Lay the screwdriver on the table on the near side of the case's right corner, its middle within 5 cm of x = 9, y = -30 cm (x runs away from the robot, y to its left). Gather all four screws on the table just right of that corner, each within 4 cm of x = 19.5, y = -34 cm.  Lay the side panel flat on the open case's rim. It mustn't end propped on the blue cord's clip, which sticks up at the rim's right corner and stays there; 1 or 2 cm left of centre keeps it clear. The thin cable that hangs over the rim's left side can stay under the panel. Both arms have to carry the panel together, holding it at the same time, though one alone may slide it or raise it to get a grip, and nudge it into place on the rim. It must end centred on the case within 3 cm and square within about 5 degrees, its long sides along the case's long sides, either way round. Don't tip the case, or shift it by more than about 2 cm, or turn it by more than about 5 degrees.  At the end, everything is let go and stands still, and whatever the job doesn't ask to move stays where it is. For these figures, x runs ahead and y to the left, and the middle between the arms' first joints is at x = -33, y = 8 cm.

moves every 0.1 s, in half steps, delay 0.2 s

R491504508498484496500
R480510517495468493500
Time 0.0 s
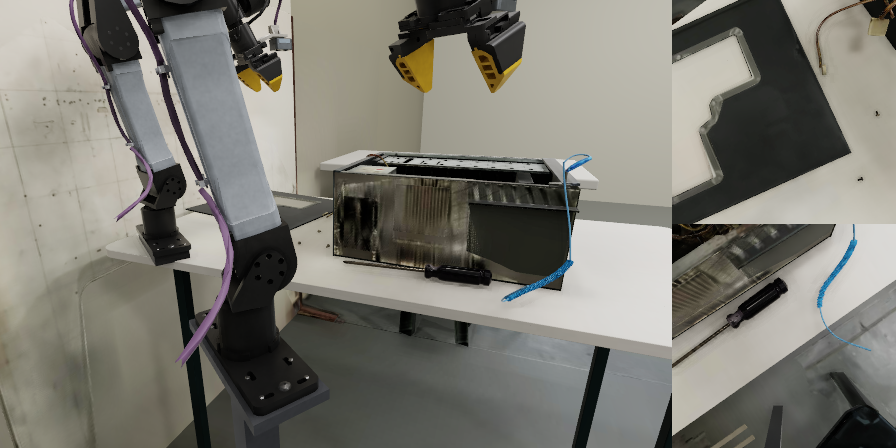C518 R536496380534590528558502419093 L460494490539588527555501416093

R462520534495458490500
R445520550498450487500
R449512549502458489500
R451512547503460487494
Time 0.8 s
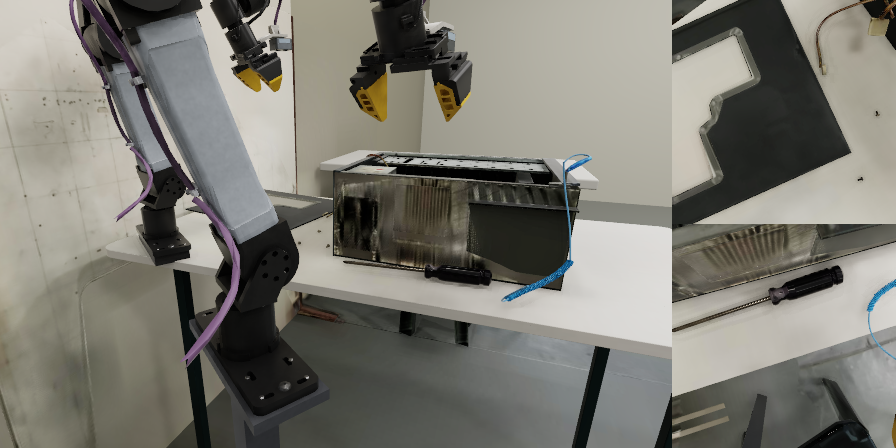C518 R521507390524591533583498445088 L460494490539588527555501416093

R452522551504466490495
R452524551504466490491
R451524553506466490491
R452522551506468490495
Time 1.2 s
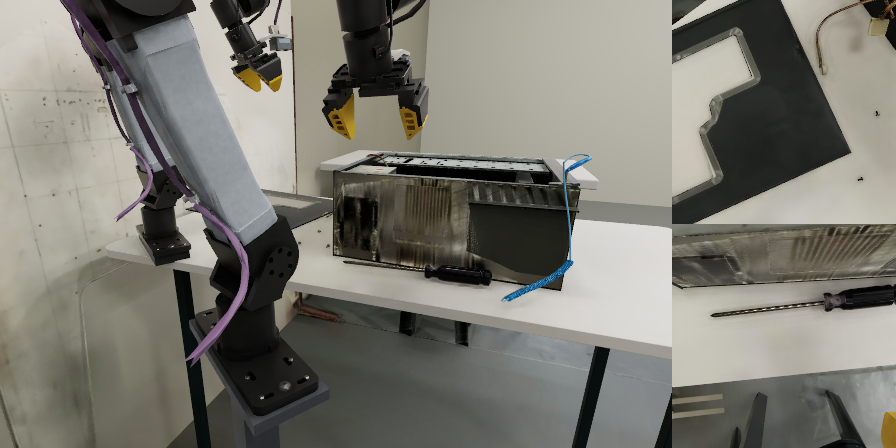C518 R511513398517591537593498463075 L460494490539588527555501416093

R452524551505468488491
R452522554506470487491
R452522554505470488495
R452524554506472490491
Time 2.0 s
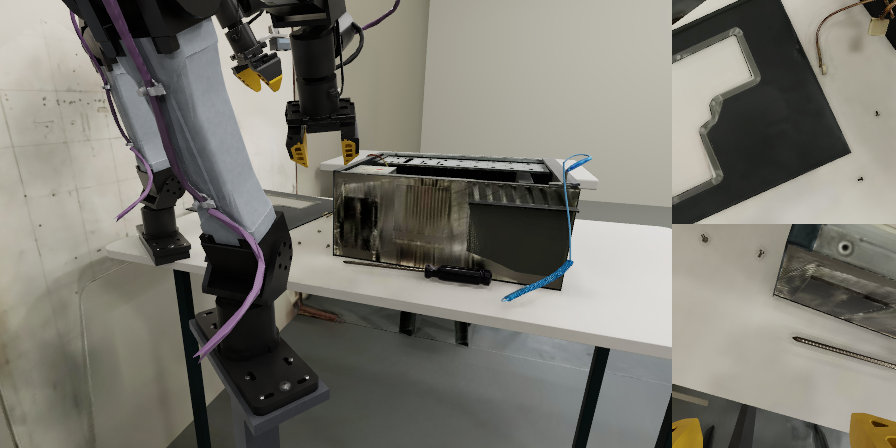C518 R492524411507591541600493499054 L460494490539588527555501416093

R453532562504474493500
R453534565504474493491
R455536567504472493492
R456538565504472493500
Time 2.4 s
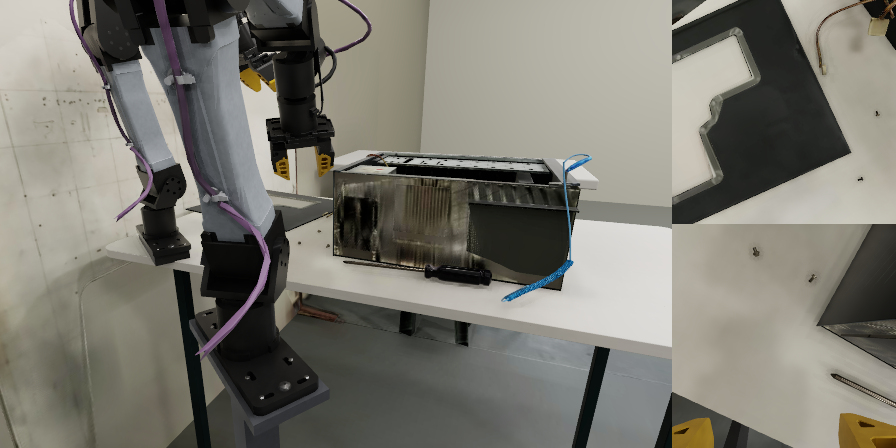C518 R482531420500591541598492517041 L460494490539588527555501416093

R456540568502468494491
R458540572502464494491
R462536570504464496495
R465530579504460498495
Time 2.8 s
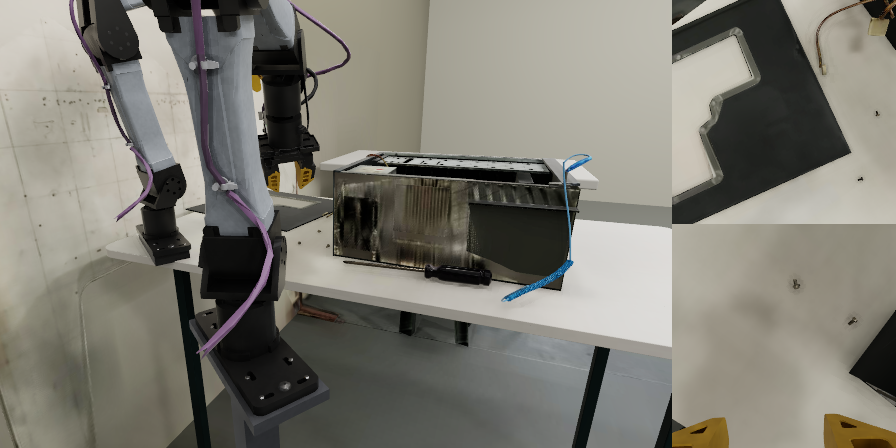C518 R475540428496593537594491532029 L460494490539588527555501416093

R466520590507456504495
R469508587509460505500
R471514584509456508500
R474520581506452508500
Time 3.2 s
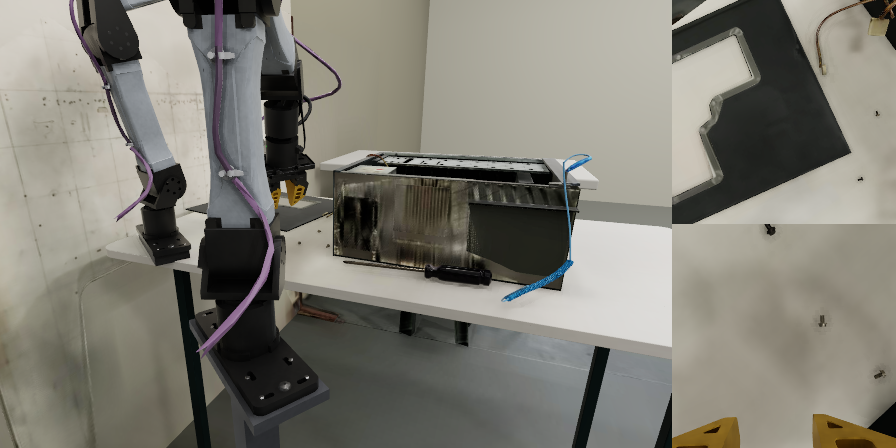C518 R471549437491594532588493548024 L460494490539588527555501416093

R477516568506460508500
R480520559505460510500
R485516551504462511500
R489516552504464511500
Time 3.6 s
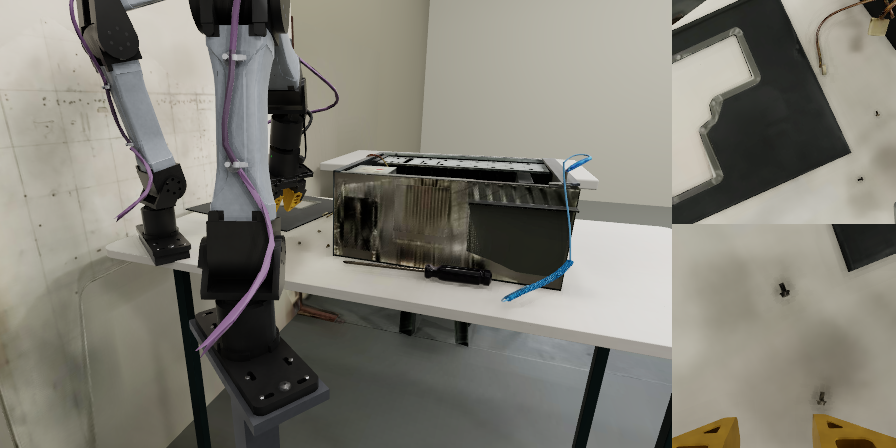C518 R468554445483594529579495562024 L460494490539588527555501416093

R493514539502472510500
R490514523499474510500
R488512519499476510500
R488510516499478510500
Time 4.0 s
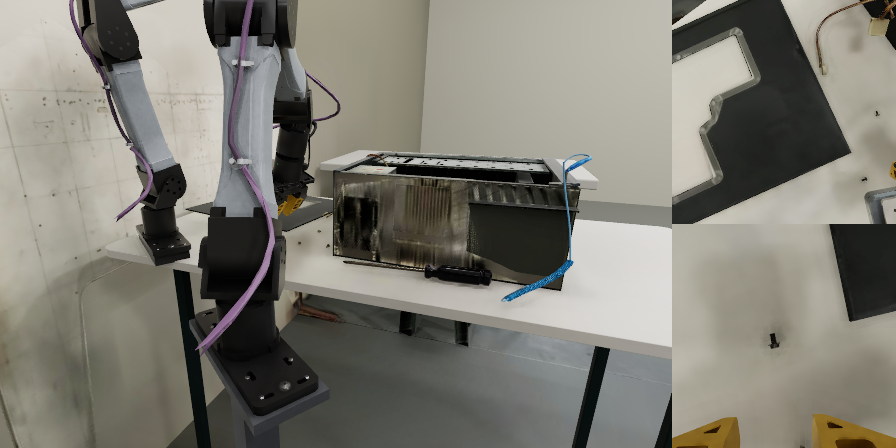C518 R468558451477593527569497572024 L460494490539588527555501416093

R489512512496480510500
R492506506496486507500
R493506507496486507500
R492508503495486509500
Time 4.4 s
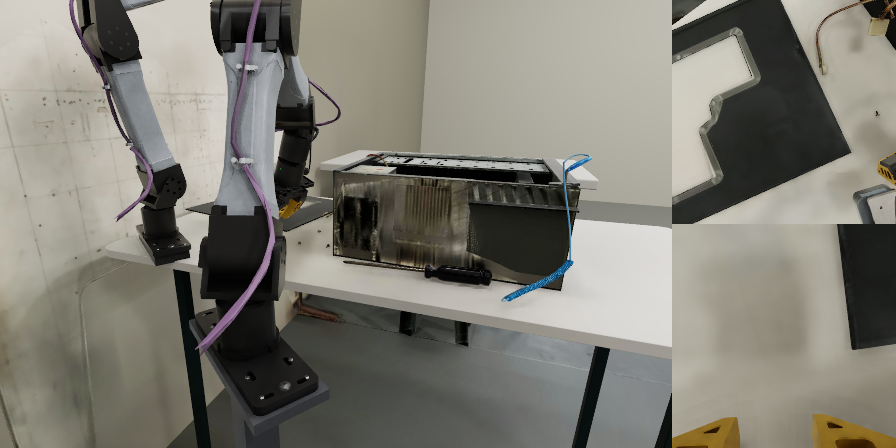C518 R467560454472593525562497579024 L460494490539588527555501416093

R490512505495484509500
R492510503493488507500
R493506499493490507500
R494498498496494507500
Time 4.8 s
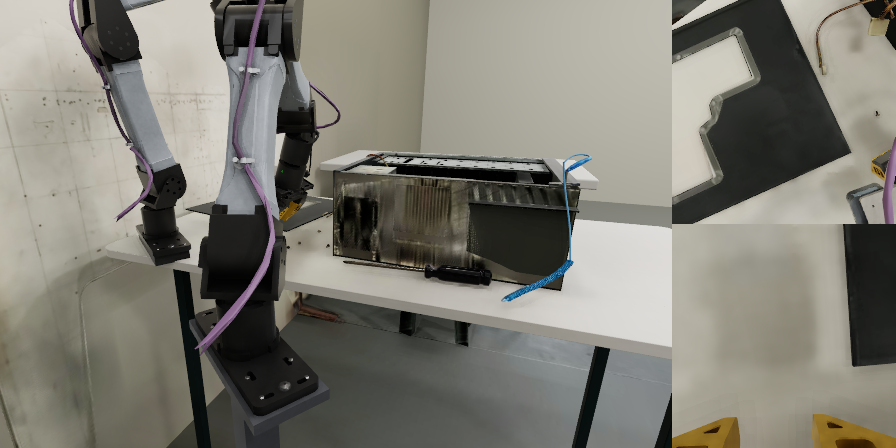C518 R466562455470593523558498581024 L460494490539588527555501416093

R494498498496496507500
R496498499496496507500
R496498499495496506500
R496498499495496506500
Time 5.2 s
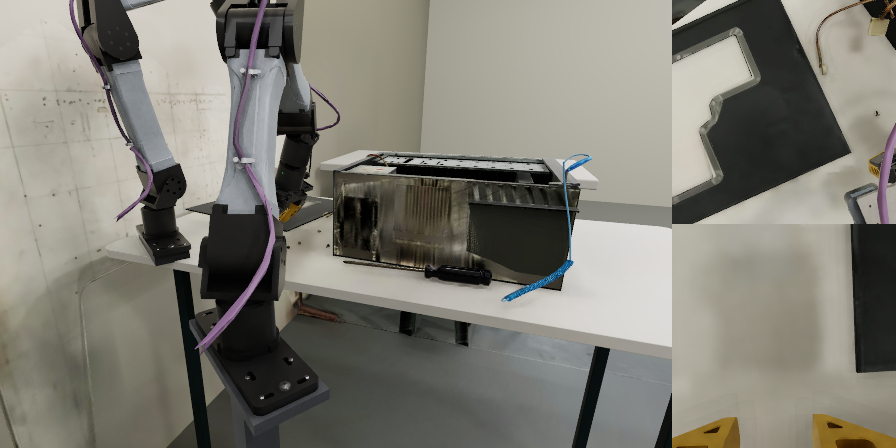C518 R466562455470593522556499583024 L460494490539588527555501416093

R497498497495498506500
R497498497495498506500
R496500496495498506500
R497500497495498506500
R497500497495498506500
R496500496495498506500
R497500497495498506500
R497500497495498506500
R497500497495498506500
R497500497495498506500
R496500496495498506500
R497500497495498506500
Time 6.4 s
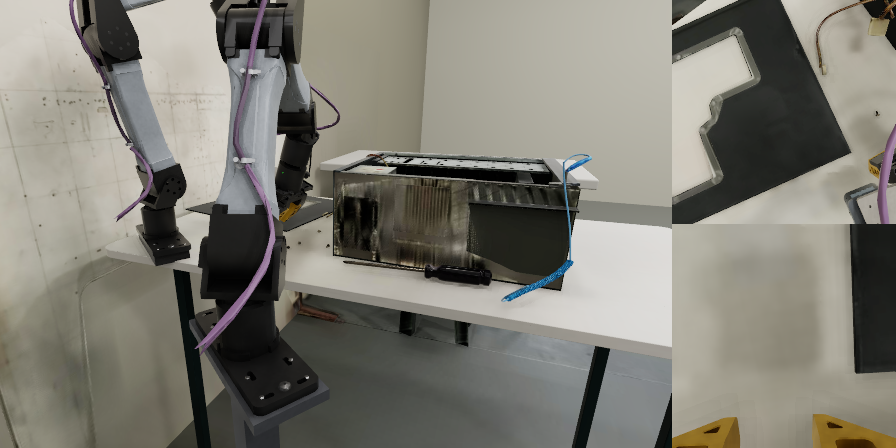C518 R466562455470593522556499583024 L460494490539588527555501416093

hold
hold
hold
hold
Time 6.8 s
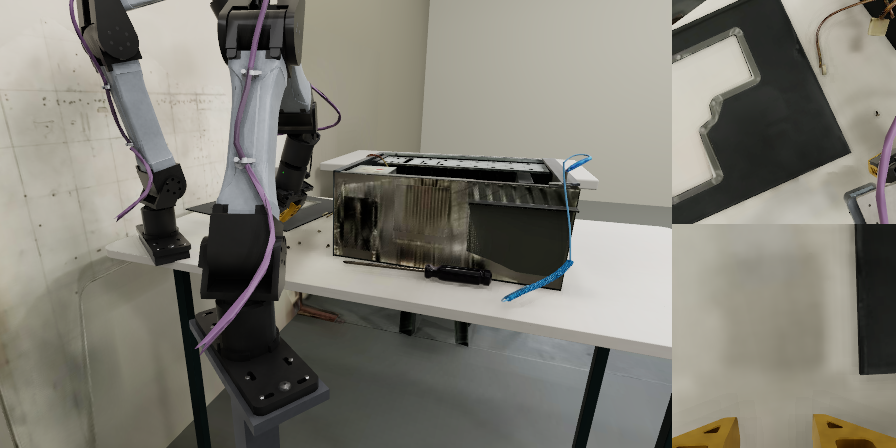C518 R466562455468593521556501583024 L460494490539588527555501416093

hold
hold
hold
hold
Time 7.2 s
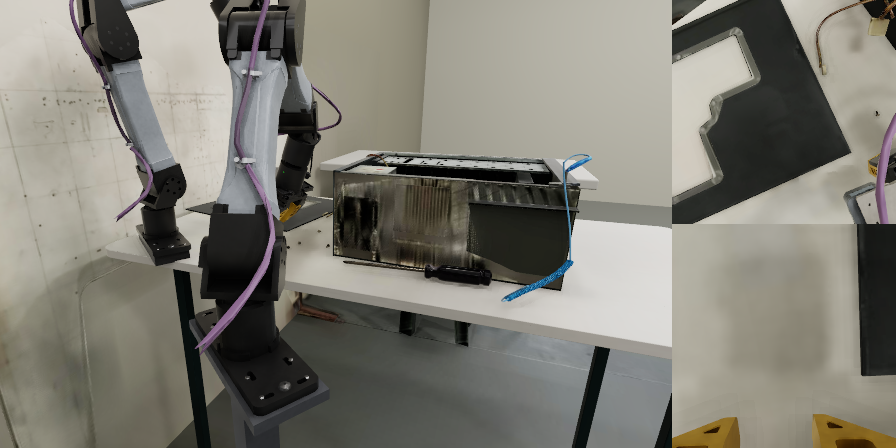C518 R466562455467592520556502583024 L460494490539588527555501416093

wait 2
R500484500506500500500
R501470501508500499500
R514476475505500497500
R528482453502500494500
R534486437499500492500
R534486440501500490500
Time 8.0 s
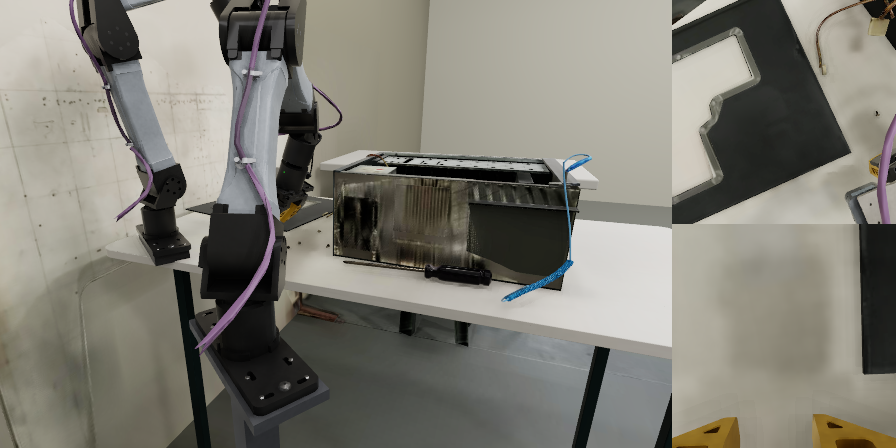C518 R467562453467592519556503583024 L460494490539588527555501416093

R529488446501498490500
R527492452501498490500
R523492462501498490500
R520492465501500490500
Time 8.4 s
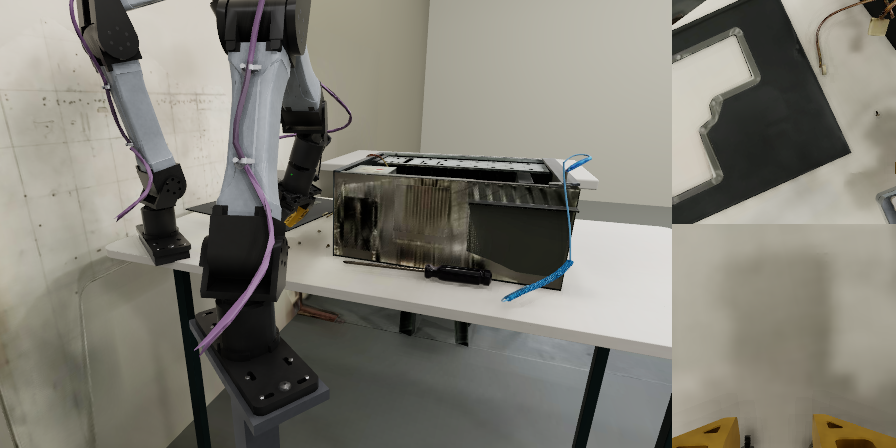C518 R471562445468593517556504583024 L460494490539588527555501416093

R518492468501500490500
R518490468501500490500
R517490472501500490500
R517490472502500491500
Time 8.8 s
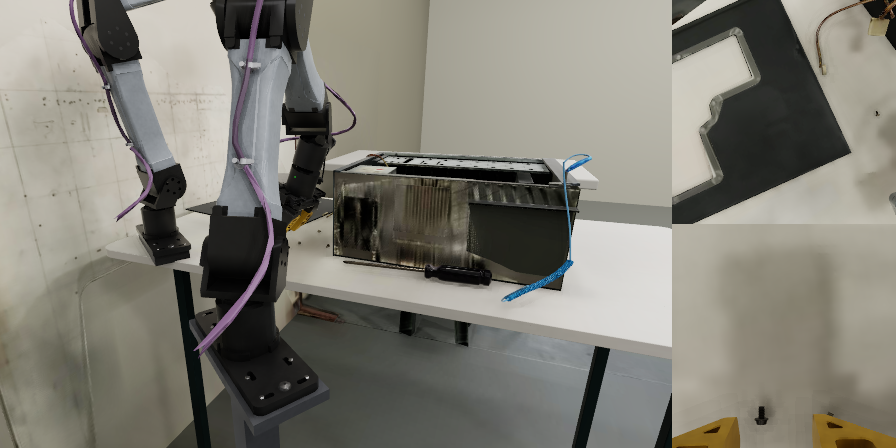C518 R473563442468593516555504583024 L460494490539588527555501416093

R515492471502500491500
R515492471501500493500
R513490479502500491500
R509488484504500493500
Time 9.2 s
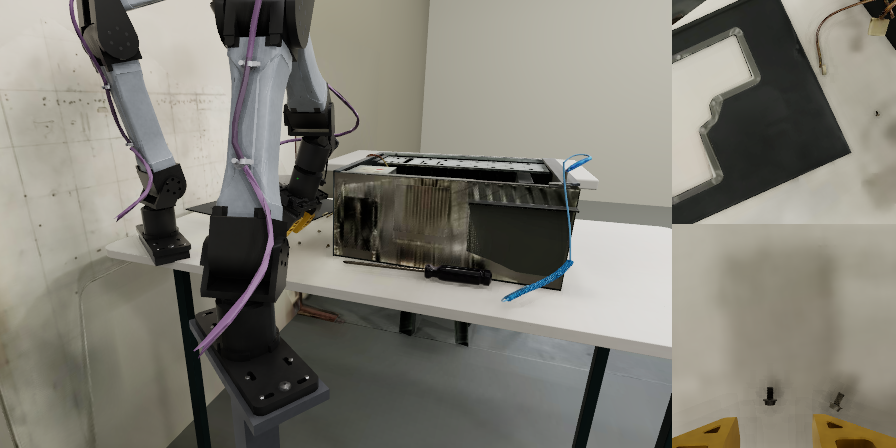C518 R475563440469594515555505583024 L460494490539588527555501416093

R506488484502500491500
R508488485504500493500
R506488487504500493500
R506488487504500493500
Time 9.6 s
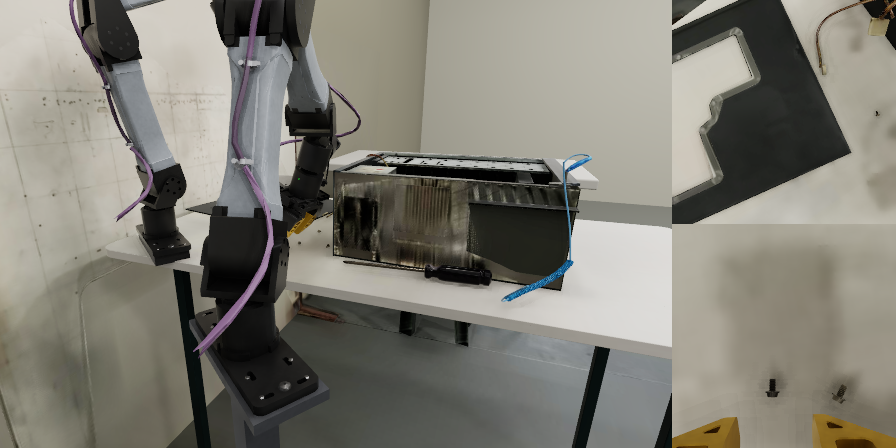C518 R475564439469594515555505583024 L460494490539588527555501416093

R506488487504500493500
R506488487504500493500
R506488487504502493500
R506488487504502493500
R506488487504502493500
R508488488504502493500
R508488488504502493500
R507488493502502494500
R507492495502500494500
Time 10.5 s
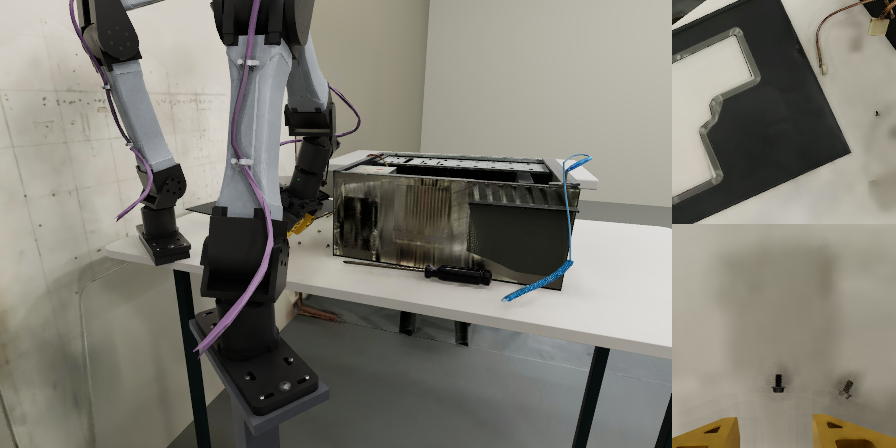C518 R475563438470594515555504583024 L460494490539588527555501416093

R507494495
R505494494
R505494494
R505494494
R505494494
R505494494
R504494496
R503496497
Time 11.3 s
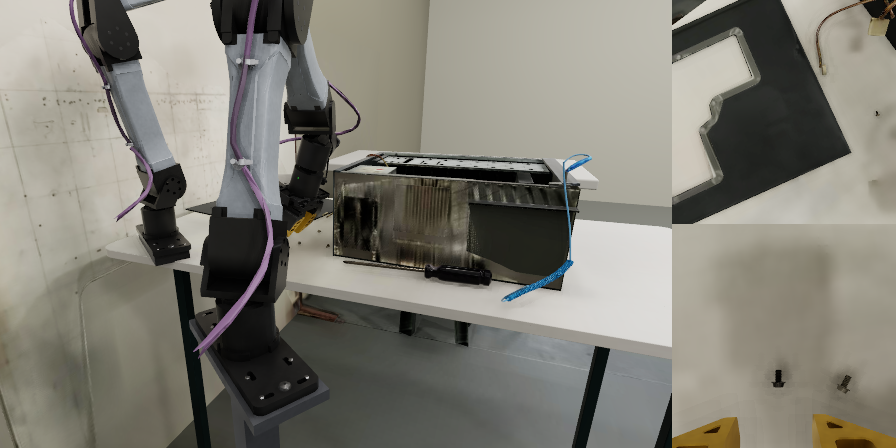C518 R475563438470594516555503583024 L460494490539588527555501416093

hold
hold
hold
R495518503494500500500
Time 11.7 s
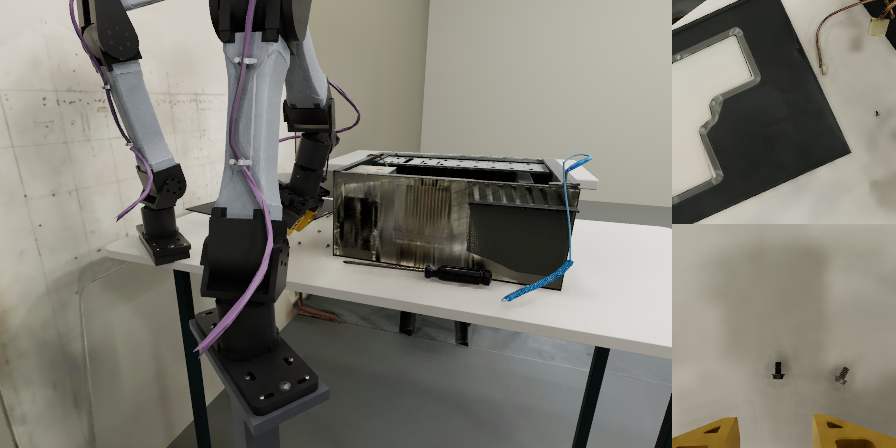C518 R476562438472595516555502583024 L460494490539588527555501416093

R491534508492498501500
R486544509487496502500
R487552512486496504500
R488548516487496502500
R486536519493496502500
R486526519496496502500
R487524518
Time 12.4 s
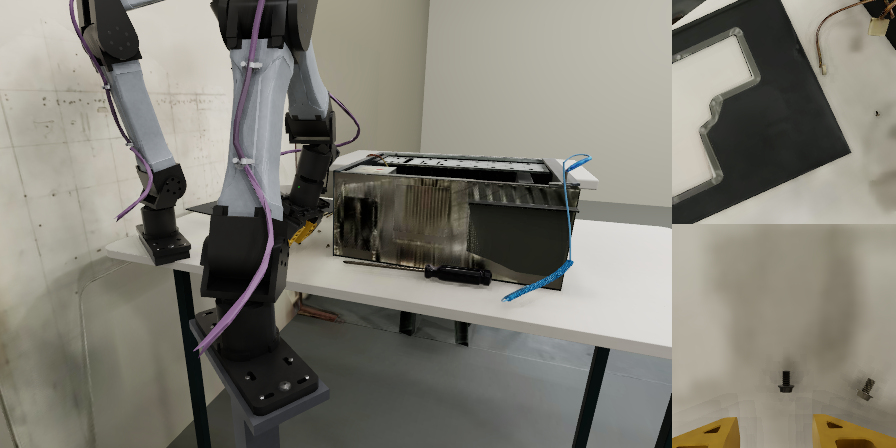C518 R475568437471595510555508583024 L460494490539588527555501416093

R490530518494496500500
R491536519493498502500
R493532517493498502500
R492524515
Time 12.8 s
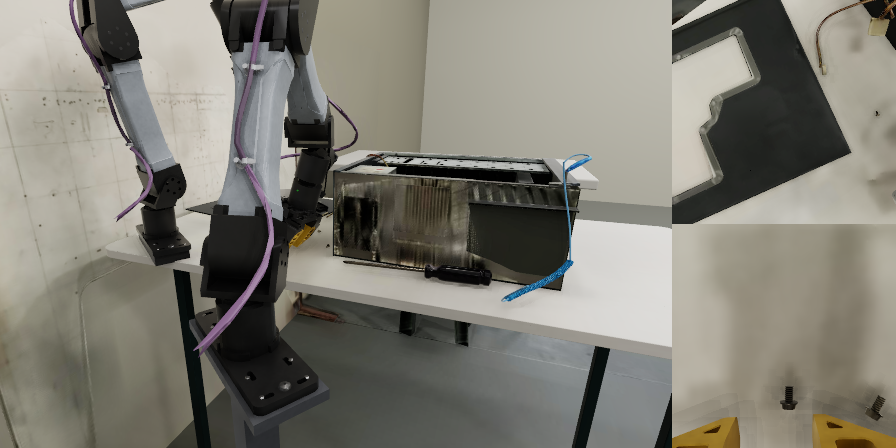C518 R475570437470595508554510584024 L460494490539588527555501416093

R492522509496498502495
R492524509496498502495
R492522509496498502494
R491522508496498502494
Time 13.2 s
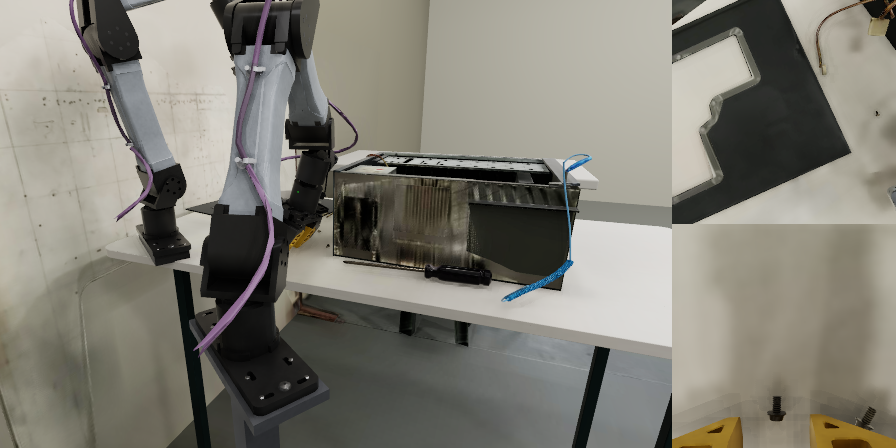C518 R475571438470595507554510584020 L460494490539588527555501416093

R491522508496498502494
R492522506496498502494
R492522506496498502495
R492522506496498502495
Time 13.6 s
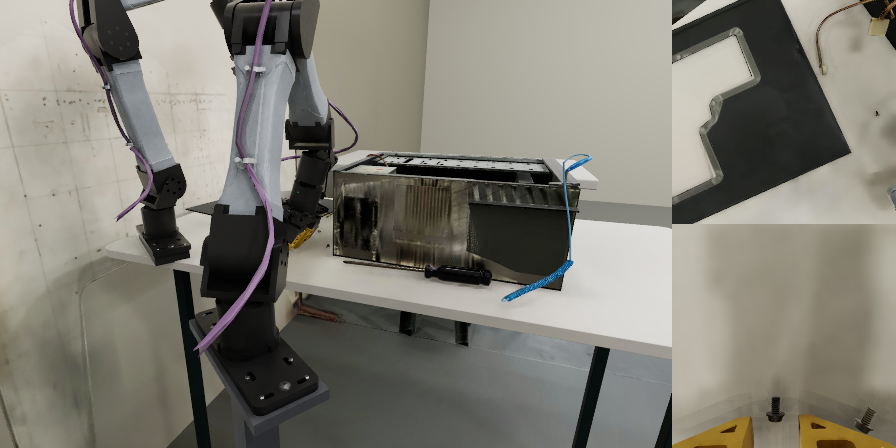C518 R475571438470595508554510584012 L460494490539588527555501416093

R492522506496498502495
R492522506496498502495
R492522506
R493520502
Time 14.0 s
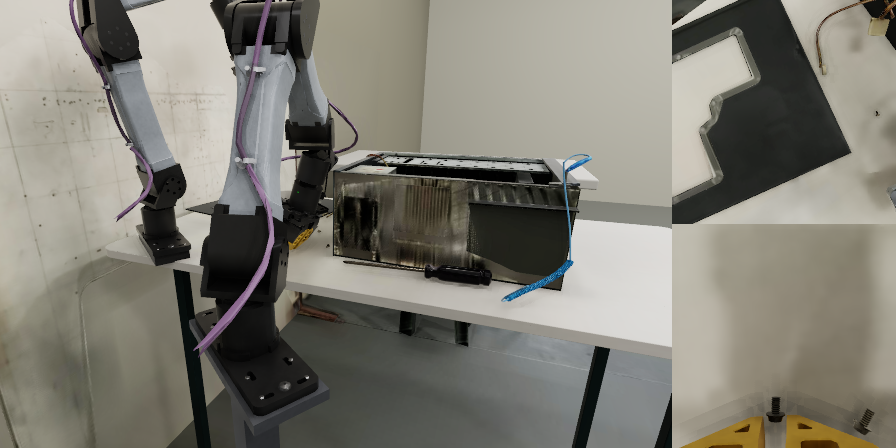C518 R475571439470595508554510584004 L460494490539588527555501416093

R494520498494498500507
R496504496496500499500
R497488495499500499500
R502462491
R505436488
R505438488
R504442496
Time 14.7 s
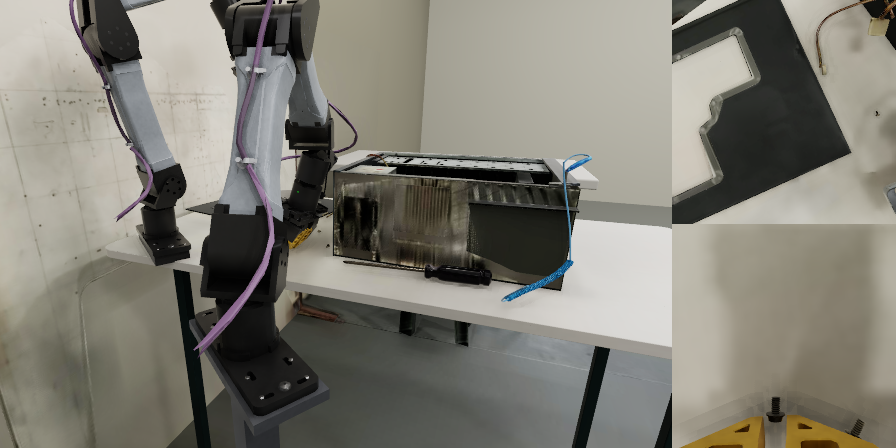C518 R474571439470595507553511584004 L460494490539588527555501416093

R503458497
R503470497
R501472499
R503472500
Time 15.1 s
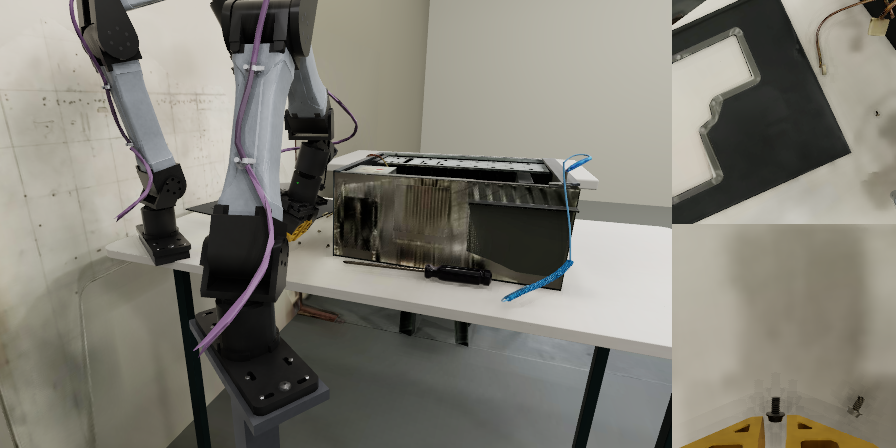C518 R474566439470595506553511584004 L460494490539588527555501416093

R501472501
R503472503
R503472503
R503472503
R503472503
R503472503
R503474503
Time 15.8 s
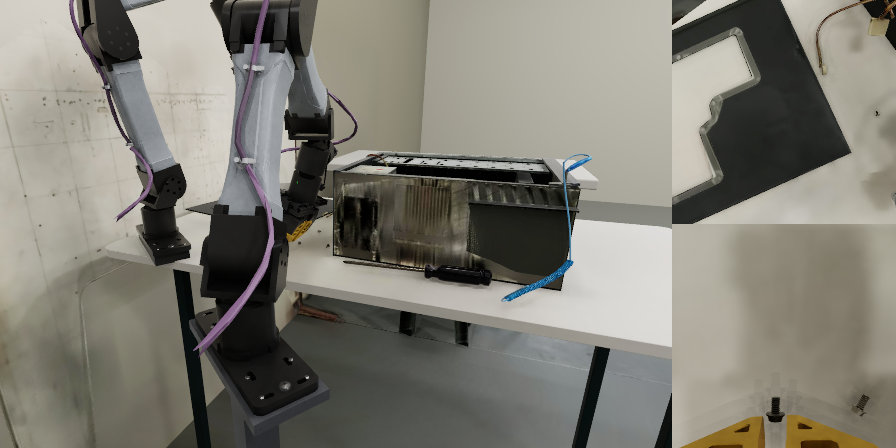C518 R474566438470595506553512584004 L460494490539588527555501416093

R501480501
R500490500
hold
hold
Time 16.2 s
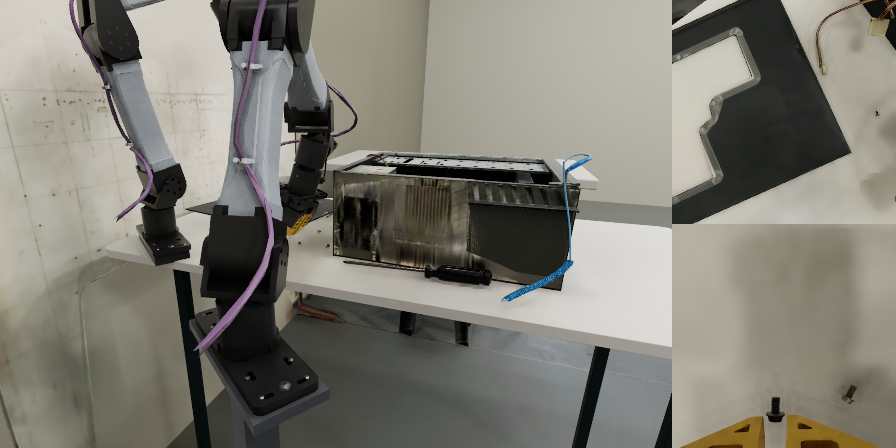C518 R474563439470595507553510584004 L460494490539588527555501416093

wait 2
R499500499509500487500
R499498499518502473500
R498492493527506463500
R495488493533510460500
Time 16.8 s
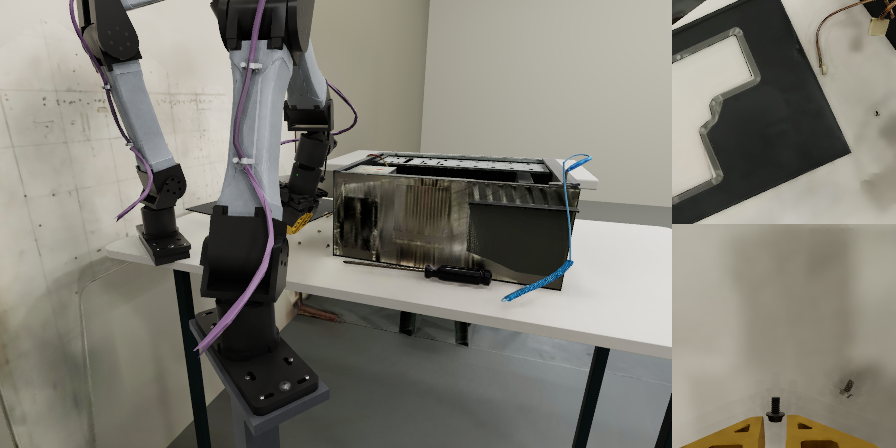C518 R475562438475596509553506585004 L460494490539588527555501416093

R500480482539518462500
R506472466543524463500
R517472451535526475500
R527472449529526485500
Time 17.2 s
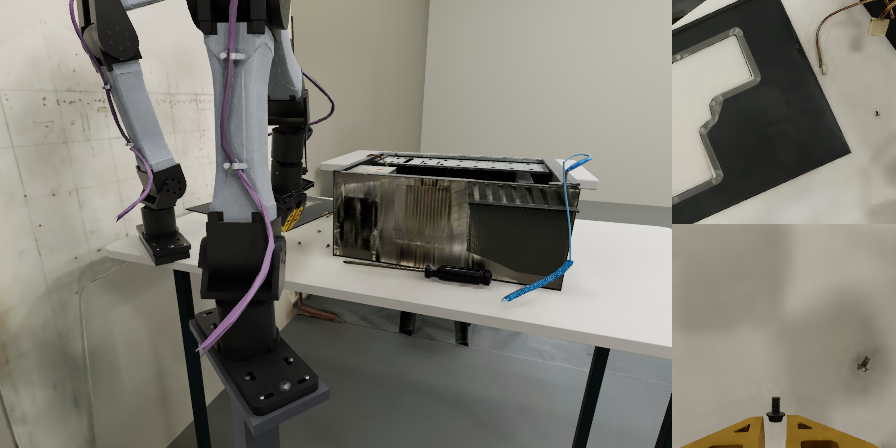C518 R472559432491597521552487584004 L460494490539588527555501416093

R534480450519526493500
R546492445511528499500
R559498442506532502500
R564504439499534504500
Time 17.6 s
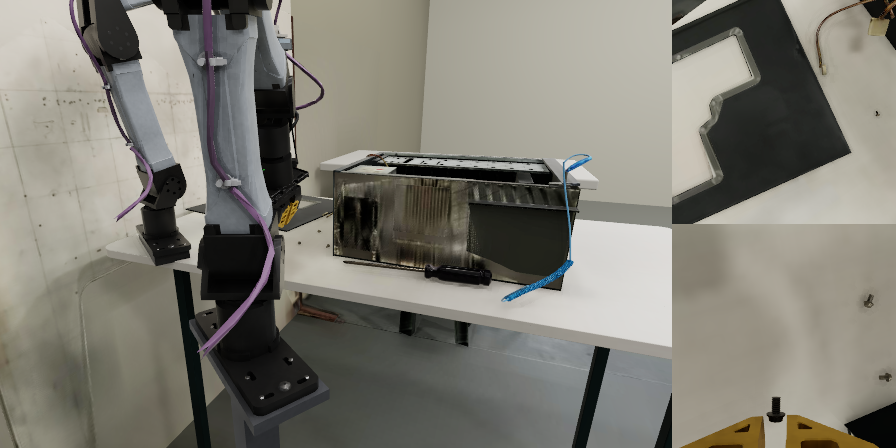C518 R474553420501594535557471577004 L460494490539588527555501416093

R566508438496534507500
R567510439495534506500
R567510442496532507500
R565508445498530509500
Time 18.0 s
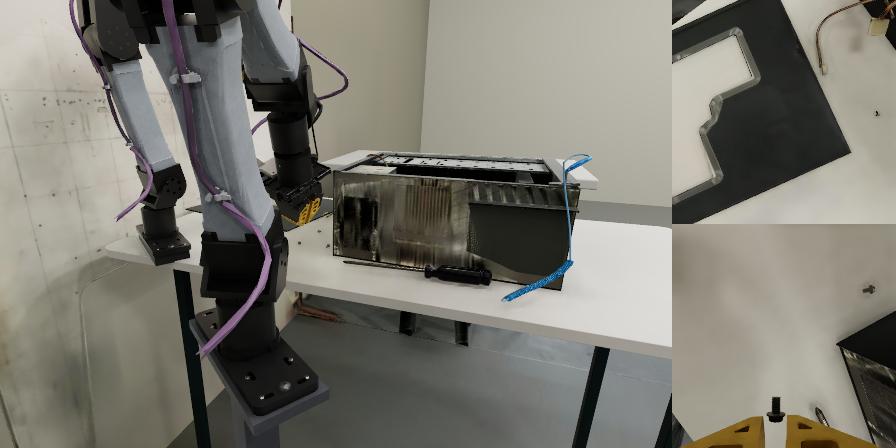C518 R485550413507593537569469566004 L460494490539588527555501416093

R565508448498530509500
R562508451498528509500
R561508455499528510500
R562504456502528510500
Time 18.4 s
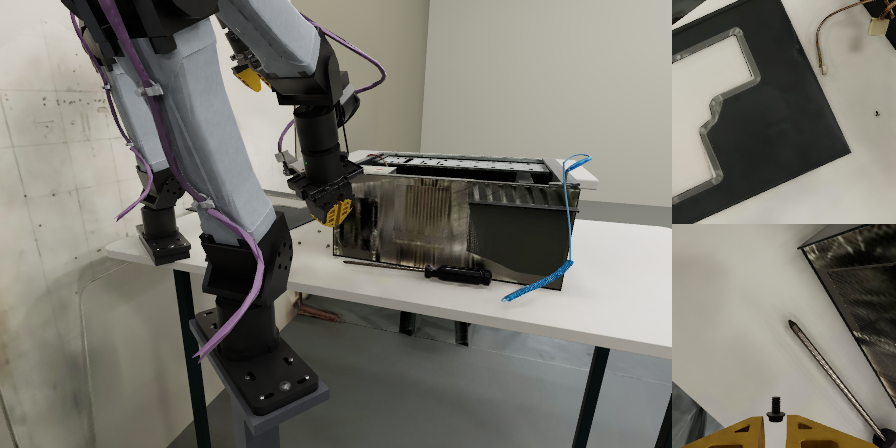C518 R499548404514593534582470548004 L460494490539588527555501416093

R563500462505526507500
R566494468507526507500
R569490470509526505500
R573486474510526506500
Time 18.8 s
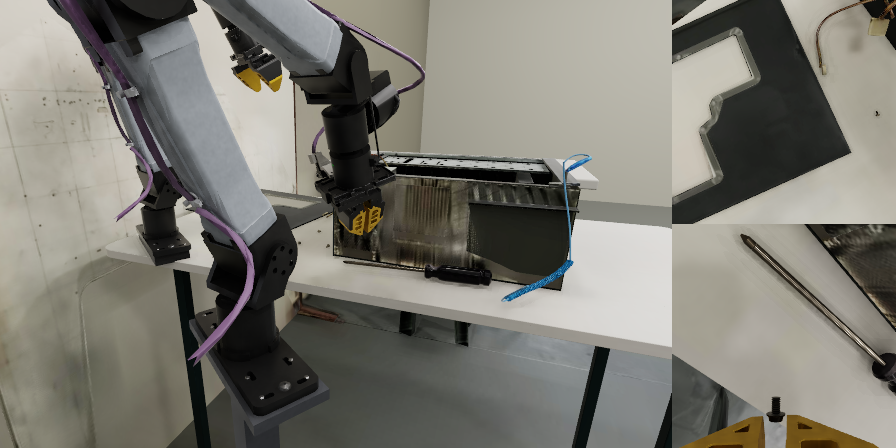C518 R509548396516594530590473534004 L460494490539588527555501416093

R575490475510524506500
R575494475512524508500
R575496475512522508500
R576498477515522508500
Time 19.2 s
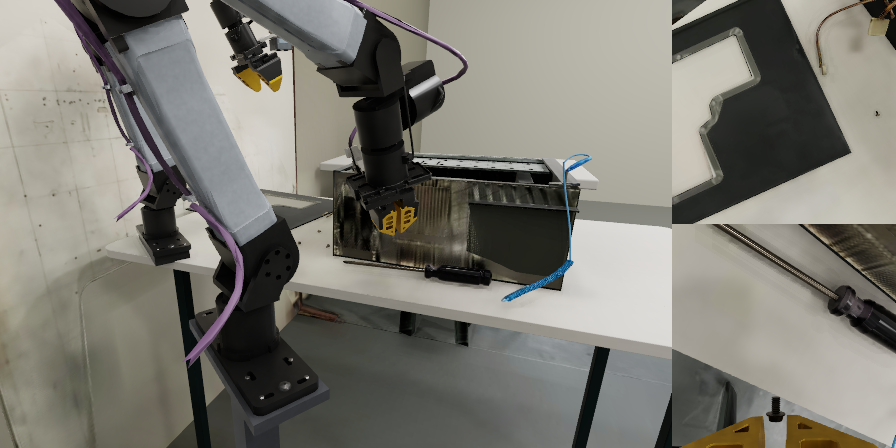C518 R521546389520593530595474517004 L460494490539588527555501416093

R581498478515520508500
R581498478515520508500
R585498479517518507500
R585500479519518506500
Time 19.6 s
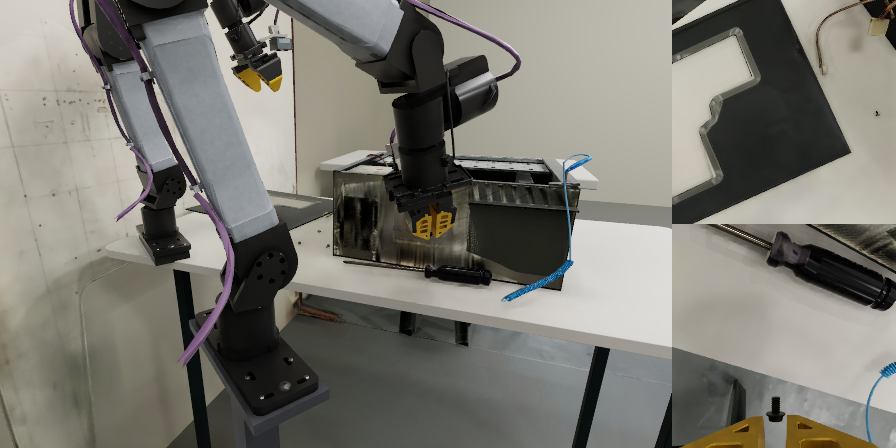C518 R533545383521593529597477501004 L460494490539588527555501416093

R582504476519518506500
R584506478519518506500
R588506476522518506500
R589508477522518506500
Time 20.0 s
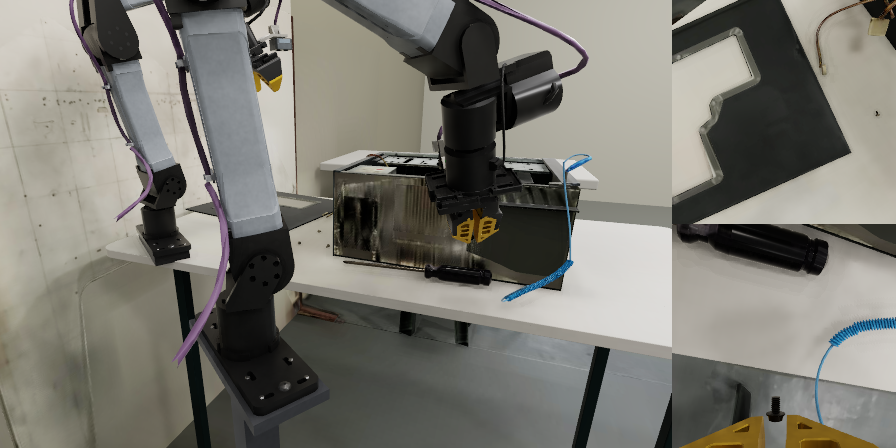C518 R545545377522592531597481487004 L460494490539588527555501416093

R589510477522518506500
R589512480522516506500
R588514482523516507500
R588520485523516507500
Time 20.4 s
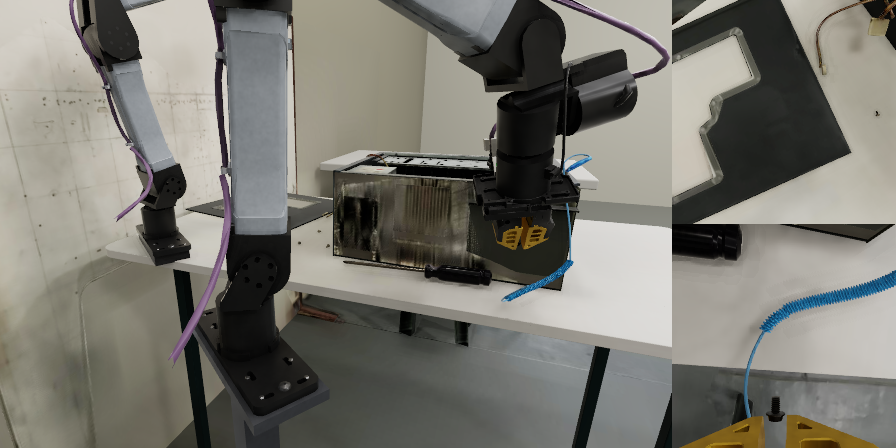C518 R558545371523591535596485476004 L460494490539588527555501416093

R586524488523516510500
R585526492523516510500
R586530499523514510500
R587534507525512511500
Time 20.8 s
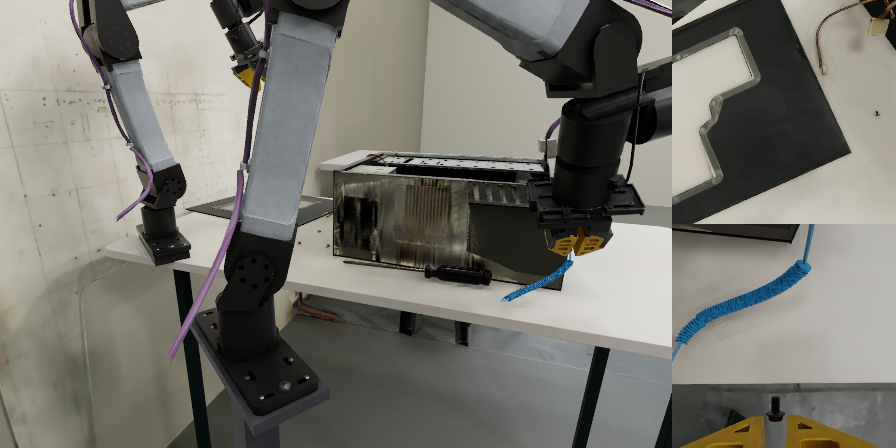C518 R573545367525588539594487468004 L460494490539588527555501416093

R584538513523510513500
R579544525522506511500
R574548534521504513500
R569550540521502513500
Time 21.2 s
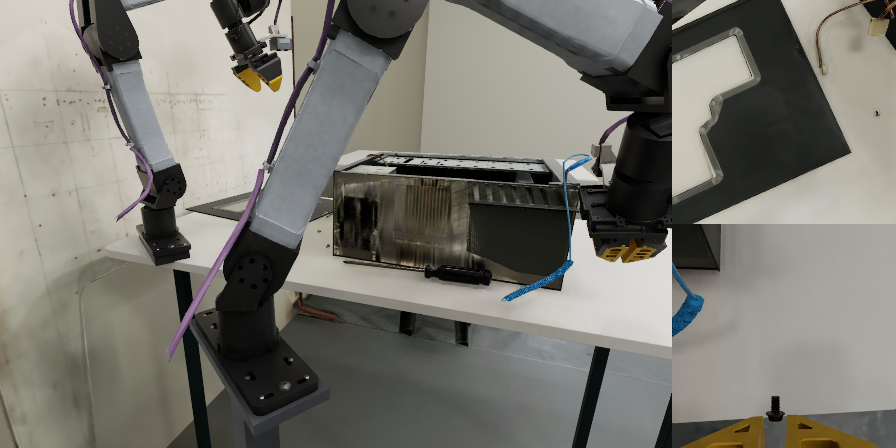C518 R588548367526586544593490464004 L460494490539588527555501416093

R564556551518500513500
R556562563516498515500
R548566572516494515500
R539572574515494516500
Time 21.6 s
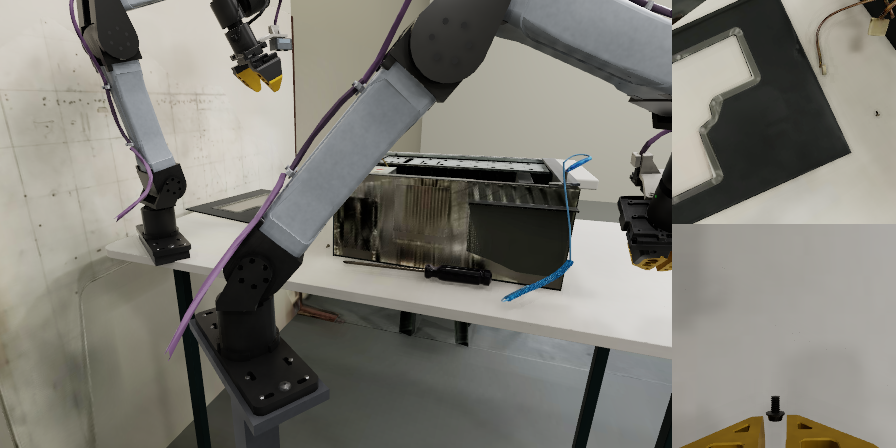C518 R601551369526584548592493462004 L460494490539588527555501416093

R527574564514496518500
R517572553514498518500
R511566545512500516500
R507562538511500515500
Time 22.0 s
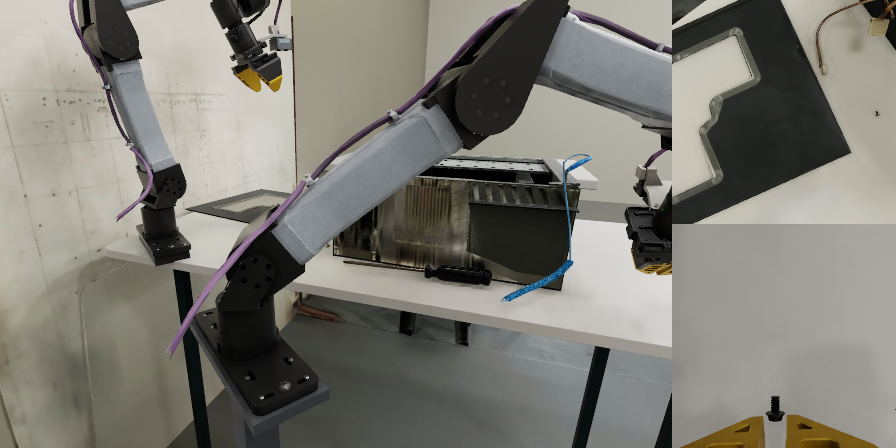C518 R610558379522583551594496467004 L460494490539588527555501416093

R504558535511500515500
R502556531509500514500
R499556528508500515500
R496552526508500515500
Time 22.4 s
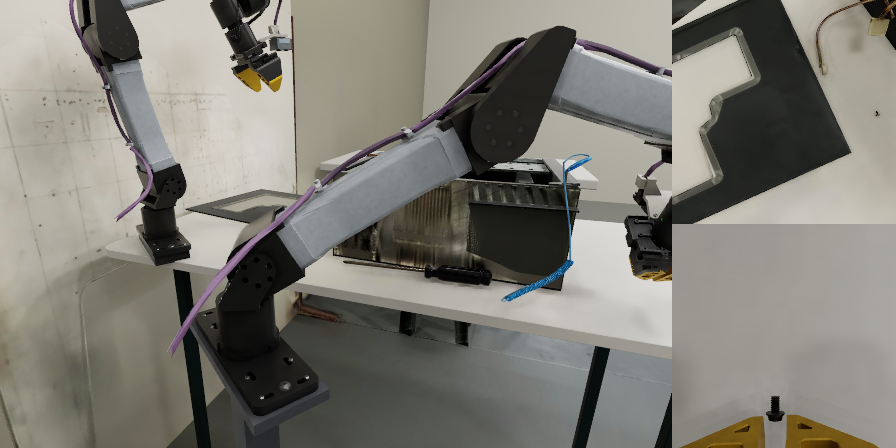C518 R612561382520583552594498467004 L460494490539588527555501416093

R494554524509500514500
R493556523508502515500
R494558524508502515500
R494558524508502515500
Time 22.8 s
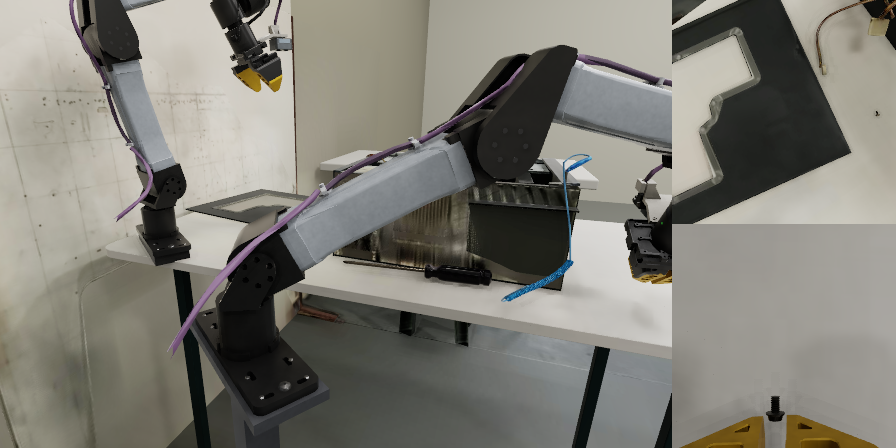C518 R613563383519583552595499468004 L460494490539588527555501416093

R493552520509500514500
R490546518508502512500
R491542516509502511500
R493542517509502511500
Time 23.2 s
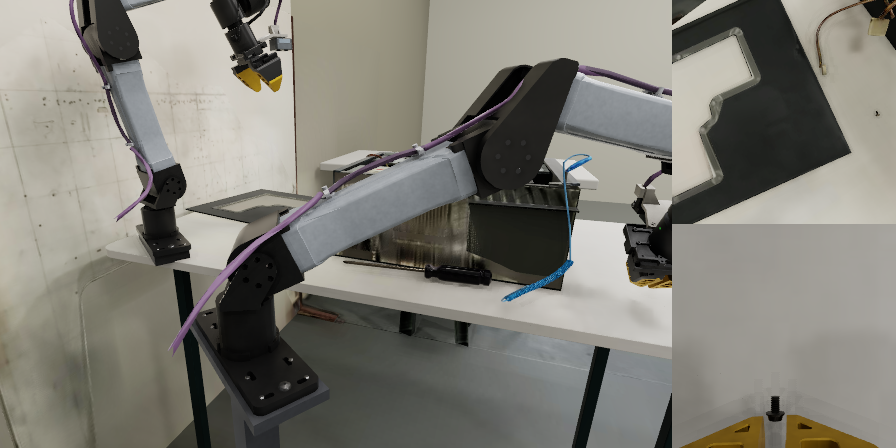C518 R613565384517583552595500468004 L460494490539588527555501416093

R491542516508502512500
R491542516508500512500
R491542516508500509500
R494542516508500509500
R491544516508500509500
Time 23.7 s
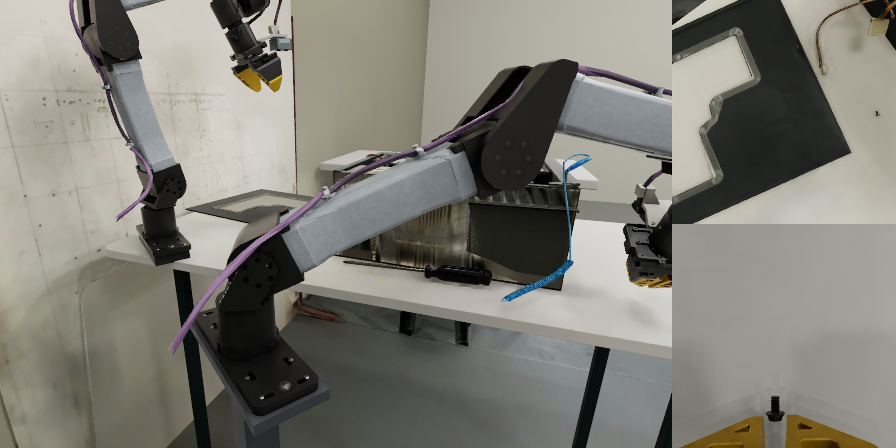C518 R613565384517583553595501468004 L460494490539588527555501416093

R490544515508500512500
R491544516509500511500
R491544516508500509500
R491544516508500509500
R491546516508500509500
R490546515508500512500
R490546515508500512500
R491544516508500509500
R494544516508500509500
R492546515508500509500
R491544516508500509500
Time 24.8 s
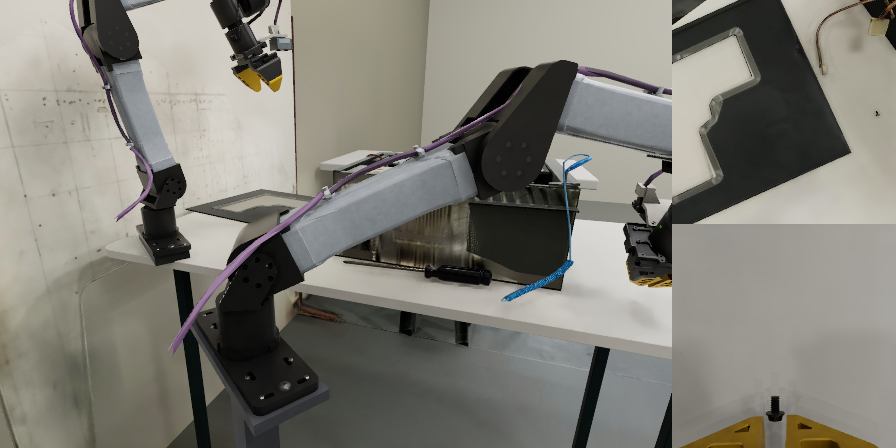C518 R613564384517583553595501468004 L460494490539588527555501416093

R491544516508500509500
R491546516508500509500
R491546516508500509500
R491546516508500509500
R491546516508500509500
R491552516508500509500
R494554513508502509500
R496548510505502507500
R501540508504502504500
R502536507
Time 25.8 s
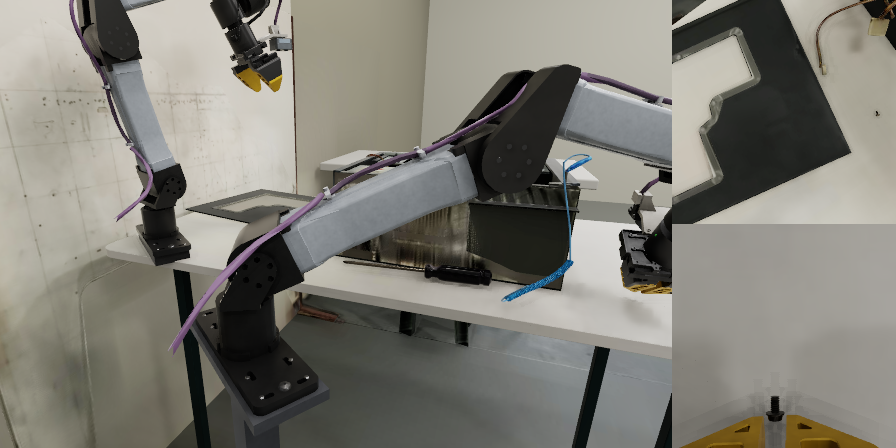C518 R611569385514583554594505468004 L460494490539588527555501416093

R502532507
R502528507
R502522507
R502520507
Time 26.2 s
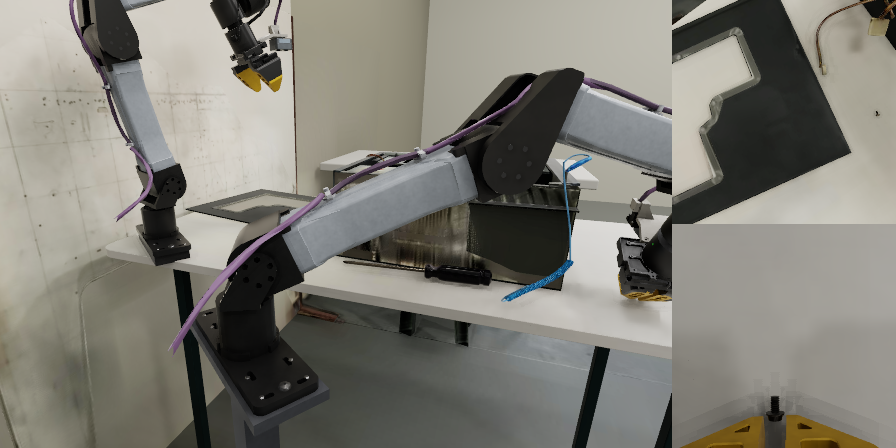C518 R611571385514583554594505467004 L460494490539588527555501416093

R502520507
R500520506
R500520506
R499522507
R500520506
R499522507
R499520507
R499520507
